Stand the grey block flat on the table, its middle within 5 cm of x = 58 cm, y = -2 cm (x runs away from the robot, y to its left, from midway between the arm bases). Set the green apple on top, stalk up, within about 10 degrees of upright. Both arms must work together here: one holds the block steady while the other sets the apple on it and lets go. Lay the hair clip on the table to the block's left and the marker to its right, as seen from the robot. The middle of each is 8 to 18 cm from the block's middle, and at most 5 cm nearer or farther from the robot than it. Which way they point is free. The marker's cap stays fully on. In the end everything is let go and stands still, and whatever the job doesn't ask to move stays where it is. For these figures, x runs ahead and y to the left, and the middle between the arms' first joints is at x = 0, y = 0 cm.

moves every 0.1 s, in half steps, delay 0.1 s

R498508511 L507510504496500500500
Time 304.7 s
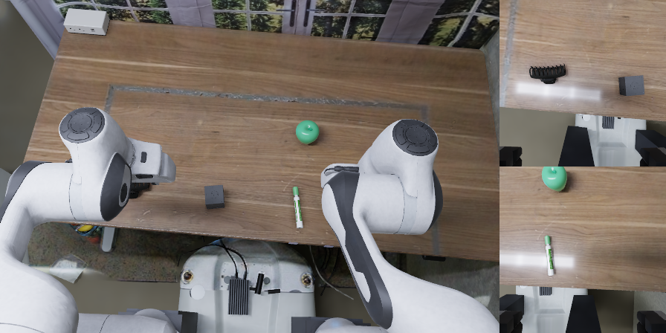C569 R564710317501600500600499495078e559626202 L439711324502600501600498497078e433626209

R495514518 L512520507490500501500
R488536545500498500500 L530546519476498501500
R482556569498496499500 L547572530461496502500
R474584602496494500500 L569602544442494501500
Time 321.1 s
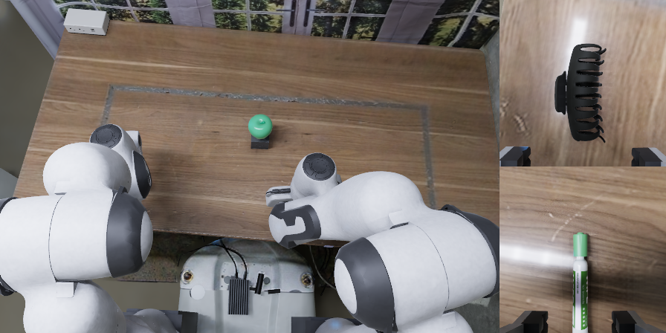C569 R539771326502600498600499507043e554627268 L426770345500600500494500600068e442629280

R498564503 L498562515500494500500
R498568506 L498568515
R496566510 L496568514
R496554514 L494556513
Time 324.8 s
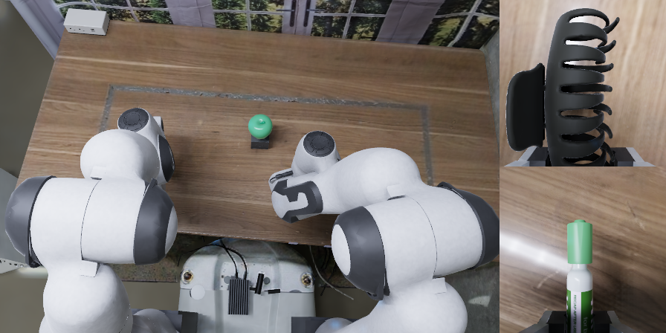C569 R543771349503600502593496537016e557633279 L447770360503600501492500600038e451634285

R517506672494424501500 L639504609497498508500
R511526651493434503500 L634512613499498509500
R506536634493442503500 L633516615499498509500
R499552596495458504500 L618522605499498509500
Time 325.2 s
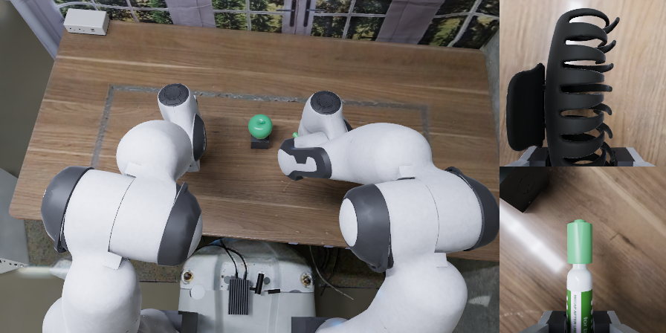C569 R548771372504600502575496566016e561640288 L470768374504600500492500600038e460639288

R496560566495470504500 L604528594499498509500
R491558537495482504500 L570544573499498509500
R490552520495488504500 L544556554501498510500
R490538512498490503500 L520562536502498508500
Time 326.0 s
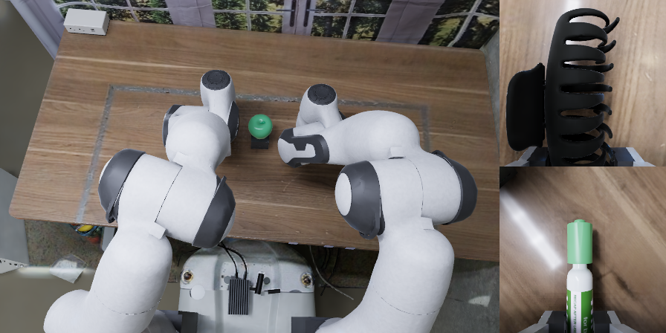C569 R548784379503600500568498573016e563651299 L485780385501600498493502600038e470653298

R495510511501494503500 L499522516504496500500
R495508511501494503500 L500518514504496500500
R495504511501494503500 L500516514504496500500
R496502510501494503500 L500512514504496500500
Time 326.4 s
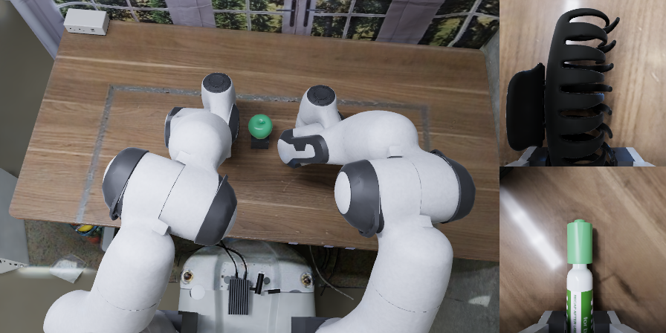C569 R548786379503600499568498573016e563652299 L485783385500600498493502600038e470655299

R496500510502494501500 L500510514504496500500
R496500510502494501500 L500506514504496500500
R496500510501494503500 L500506514504496500500
R496500507 L500504514504496500500
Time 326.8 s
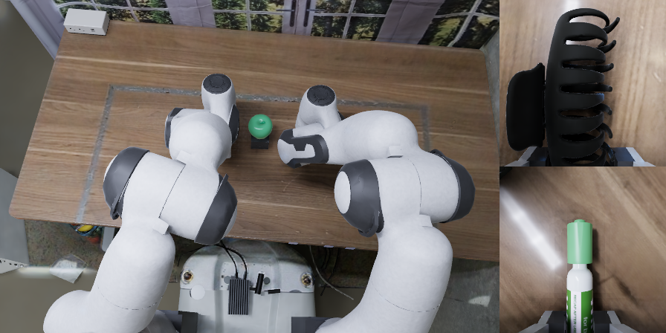C569 R548786379503600500567498574016e563653300 L485783385500600498493502600038e470656300

R497500505 L500506514504496500500
R496500502 L500506512
L499504509
R497500498 L500502504
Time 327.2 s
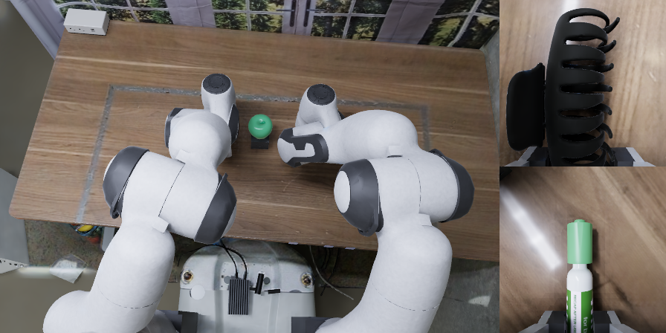C569 R547786380503600500566498575016e563653300 L485784387501600500491500600038e470656300

R497498498
R497498498
hold
hold
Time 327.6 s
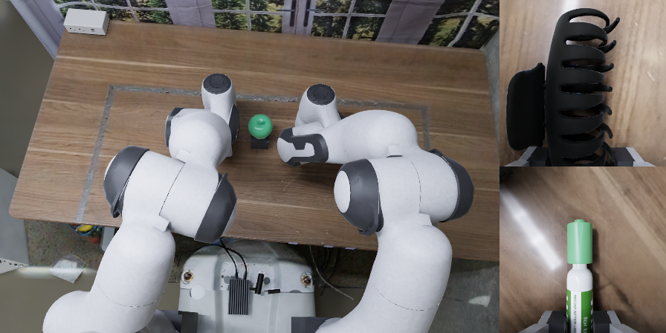C569 R547786380502600500566499575016e563653300 L485784387501600500491500600038e470657301

hold
hold
hold
hold
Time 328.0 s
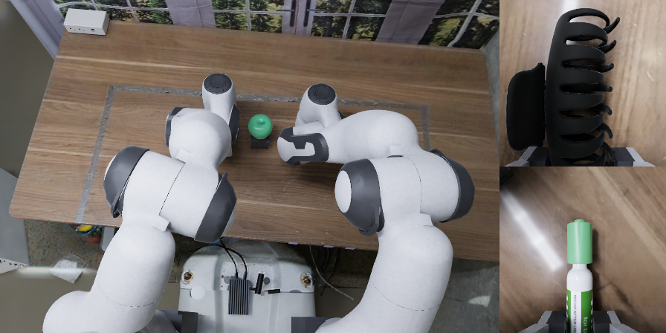C569 R547786380501600500566499575016e563653300 L485784387500600500491500600038e470657301

hold
R499500497500500500528 L498498499500500500530
R501500498501500498528 L498498499500500500530
R501500498501500498520 L498498499500500500521
hold
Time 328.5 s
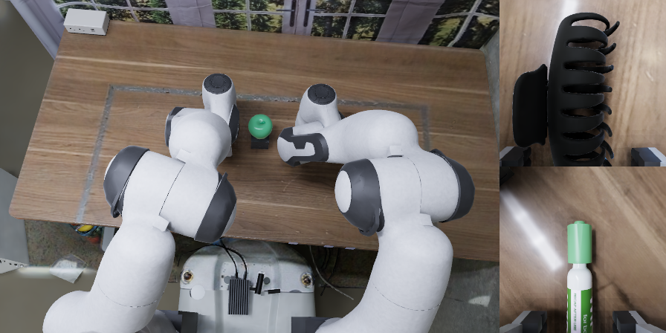C569 R547786380501600500566499575046e563653300 L485784387500600500491500600069e470657301

hold
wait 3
R501486498 L499486497
R501472498 L499474497
R500432493 L499438490500508500500
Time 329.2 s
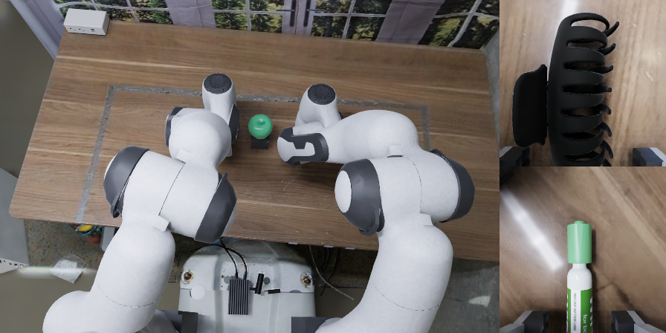C569 R547786380501600500566499575042e563652299 L485784387500600501491499600069e470655300

R500392486 L498408480497514501500
R498350461 L496378455497534501500
R497320437 L494360430496550500500
R499320419 L493362410496566500500
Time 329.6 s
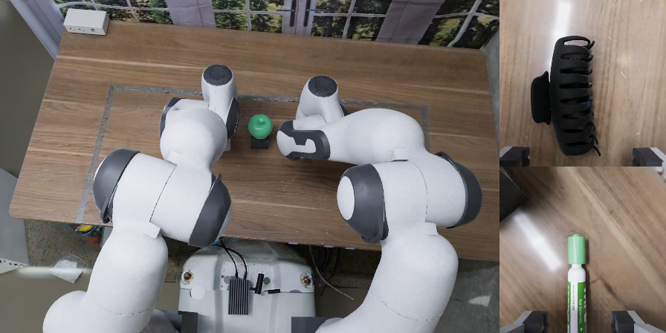C569 R546771380502600501566498575042e563645292 L485770387499600502503498600069e466648295

R501332408 L492372396496574500500
R505374418 L491382390496578500500
R506412430 L491392390496578500500
R507454452 L493400394496576500500
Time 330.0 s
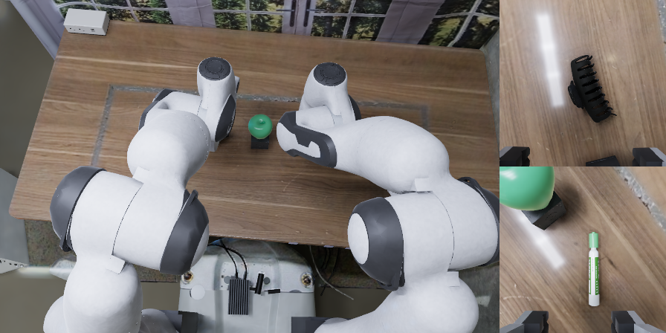C569 R545750372503600501566497575042e561632278 L484751376499600501539499592069e458634282

R506482468 L495404400497574498500
R506496480 L497426415495560497500
R504498486 L496444431495546497500
R503496488 L498470451497528498500
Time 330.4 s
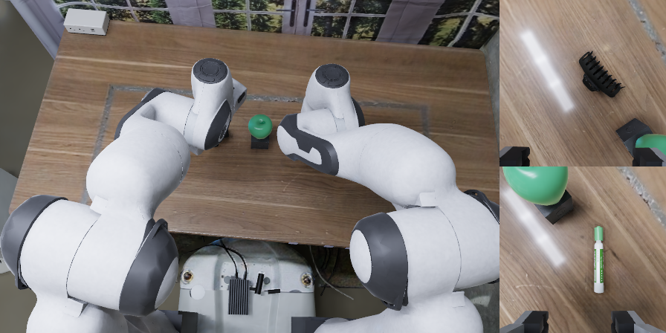C569 R546748369503600501566498575042e561629273 L483738366500600501565499576069e451627271

R502494489 L500490467497518498500
R501492491 L502502475496512500500
R502492494 L503506481496508500500
R500492496 L503504483496506500500
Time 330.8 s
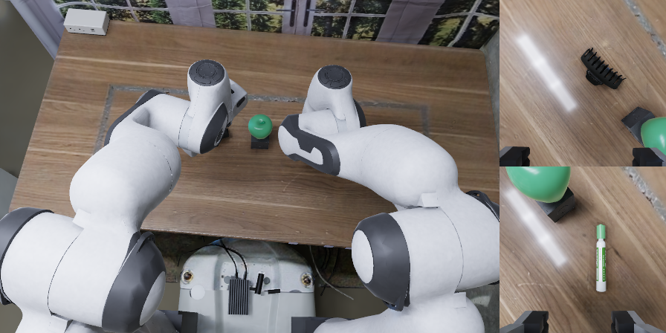C569 R546748368502600500566498575042e561629273 L483737364500600501568499573069e448625268

R499494497 L502504485497506501500
L503502488
L502500489
L502498494
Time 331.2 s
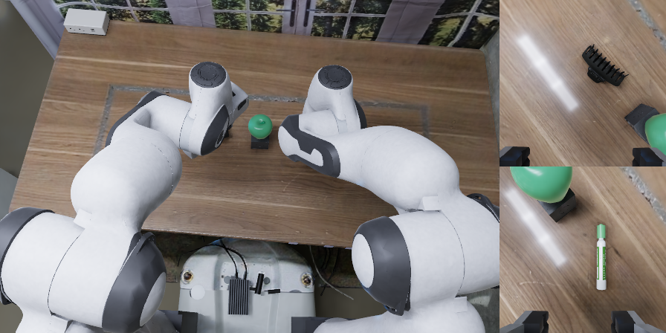C569 R546747367502600501566498575042e561628272 L483738362499600500570501571069e448625268

L499496497
L497496501
L497496501
hold
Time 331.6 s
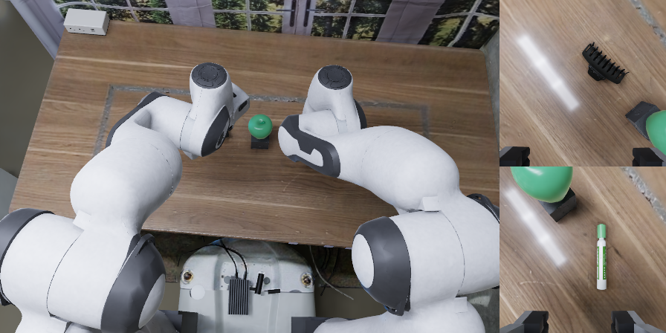C569 R546747367502600501566498575042e561628272 L483737362500600500570500571069e448624267

hold
hold
hold
hold
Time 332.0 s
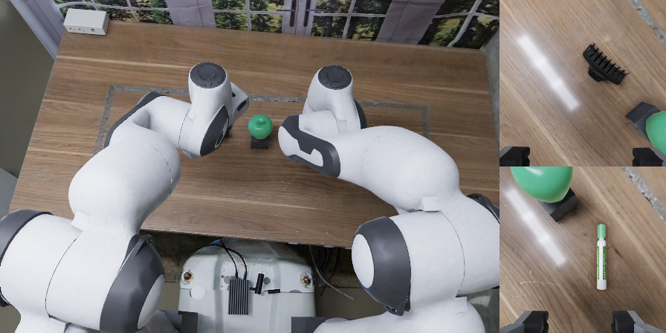C569 R546747367502600501566498575042e561628272 L483737362500600500570500571069e448624267

hold
hold
hold
hold
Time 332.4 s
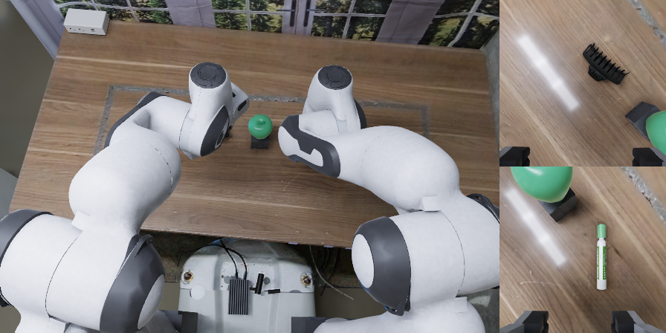C569 R546747367502600501566498575042e561628272 L483737362500600500570500571069e448624267

hold
hold
hold
hold
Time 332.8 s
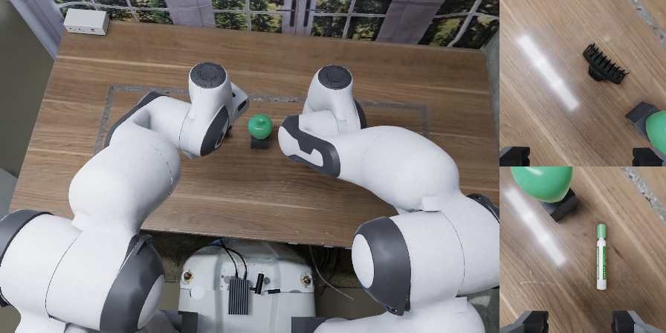C569 R546747367502600501566498575042e561628272 L483737362500600500570500571069e448624267

hold
hold
hold
hold
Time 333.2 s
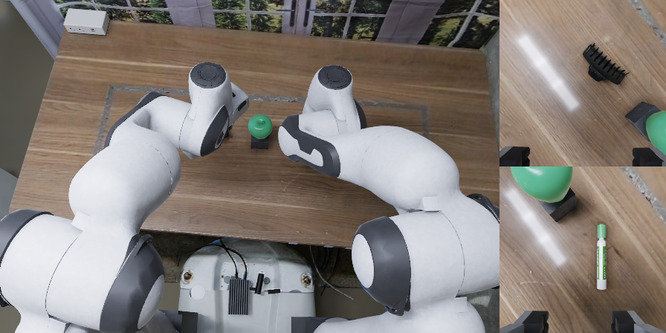C569 R546747367502600501566498575042e561628272 L483737362500600500570500571069e448624267

done
